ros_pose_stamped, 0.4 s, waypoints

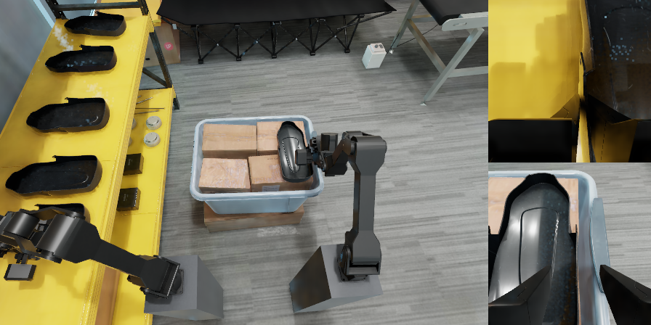R 476 -269 -105, 69 1 -72, -1 -100 -3, 42. L 117 658 42, 5 43 -90, 100 -4 3, 4. Camera -125 36 860, 52 -1 -86, -7 -100 -3
right_pose: {position: {x: 0.4765, y: -0.2687, z: -0.1048}, orientation: {x: -0.928, y: 0.008, z: -0.372, w: 0.010}}
right_gripper: {position: 0.0418}
left_pose: {position: {x: 0.1173, y: 0.6577, z: 0.0419}, orientation: {x: -0.702, y: -0.677, z: -0.170, w: 0.142}}
left_gripper: {position: 0.0037}

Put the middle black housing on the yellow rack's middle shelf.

right_pose: {position: {x: 0.4865, y: -0.2705, z: -0.1198}, orientation: {x: -0.927, y: 0.008, z: -0.375, w: 0.010}}
right_gripper: {position: 0.0426}
left_pose: {position: {x: 0.1178, y: 0.6579, z: 0.0414}, orientation: {x: -0.702, y: -0.676, z: -0.171, w: 0.142}}
left_gripper: {position: 0.0434}
